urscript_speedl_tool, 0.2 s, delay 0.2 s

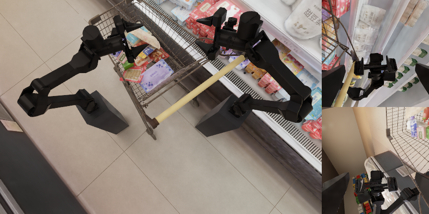R 151 597 447, -82 31 49, 12 91 -39, 86. L -69 617 443, 94 0 34, -12 -94 33, 86. Camera 1149, 1 97 24, 100 -1 0

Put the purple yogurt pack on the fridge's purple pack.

speedl(in_tool([-0.012, 0.002, 0.001, 0.02, -0.04, -0.09]), a=5) # right
rq_move(0) # right
speedl(in_tool([0.000, 0.000, 0.000, 0.00, 0.00, 0.00]), a=5) # left
rq_move(1) # left
